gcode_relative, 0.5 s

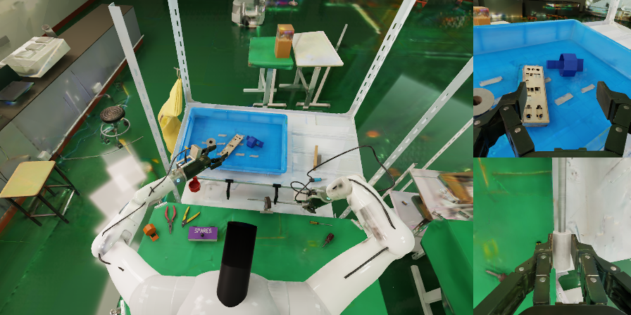R 497 -345 219, 32 10 -94, 95 -6 32, 20. L 672 85 398, 73 -67 -9, -67 -74 11, 78. Camera -117 1 1281, 65 1 -76, 4 -100 3

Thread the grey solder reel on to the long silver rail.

T1 G91 G1 X0.0 Y0.0 Z0.0 A0.0 B0.0 C0.0 S0.0
T2 G91 G1 X61.6 Y70.9 Z-12.4 A13.3 B3.2 C10.9 S78.6
